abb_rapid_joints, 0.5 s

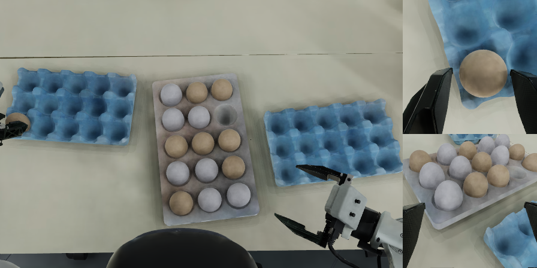R joints 14 -42 -18 -21 32 2 65, 199 -149 96, 46 85 -28, 89 -45 9, 82. L joints -63 75 -48 48 -39 33 -57, 336 353 49, 48 -22 -85, -39 -92 1, 46. Camera 65 -3 725, 35 0 -94, 1 -100 0
T_ROB_R: MoveAbsJ [14.3,-41.9,-17.9,-21.2,31.7,1.6,65.2], vmax, fine, tool0;
T_ROB_R: g_MoveTo 81.8;
T_ROB_L: MoveAbsJ [-63.2,74.6,-47.7,48.5,-39.4,33.0,-56.6], vmax, fine, tool0;
T_ROB_L: g_MoveTo 45.8;

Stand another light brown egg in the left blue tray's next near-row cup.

T_ROB_L: MoveAbsJ [-69.8,77.4,-49.5,46.3,-36.5,37.8,-61.4], vmax, fine, tool0;
T_ROB_L: g_MoveTo 44.7;
